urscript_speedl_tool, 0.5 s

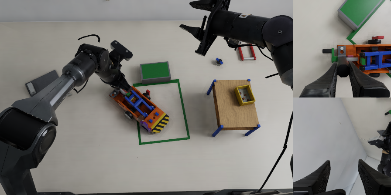R 112 488 440, -69 42 59, -39 48 -79, 54. L -101 750 397, 16 97 20, 76 1 -65, 22. Camera 850, 0 91 41, 100 0 0

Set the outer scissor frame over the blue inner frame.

speedl(in_tool([-0.001, 0.000, -0.001, 0.00, 0.00, 0.00]), a=5) # right
rq_move(118) # right
speedl(in_tool([0.032, 0.086, 0.007, -0.12, 0.02, 0.48]), a=5) # left
rq_move(255) # left
